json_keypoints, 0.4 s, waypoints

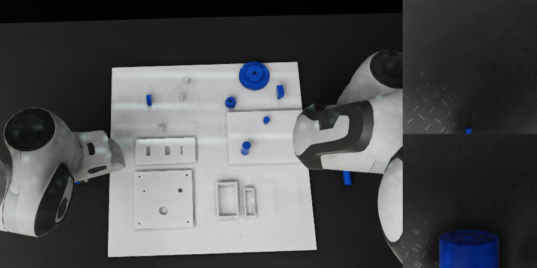R 471 -320 24, 0 0 -100, -2 -100 0, 51. L 407 200 24, 0 0 -100, 22 -98 0, 12. Camera 147 -23 1006, 32 -2 -95, -6 -100 0
{"right": {"points": [471.0, -319.7, 144.3, 471.2, -284.3, 24.3, 470.0, -355.0, 24.3]}, "left": {"points": [407.1, 200.5, 143.7, 410.3, 184.2, 23.8, 403.3, 215.8, 23.6]}}

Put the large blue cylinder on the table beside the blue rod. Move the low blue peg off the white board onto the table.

{"right": {"points": [469.7, -319.7, 144.3, 470.0, -284.8, 24.2, 468.6, -354.9, 24.3]}, "left": {"points": [408.4, 199.8, 138.3, 411.0, 187.8, 18.2, 405.4, 213.1, 18.3]}}
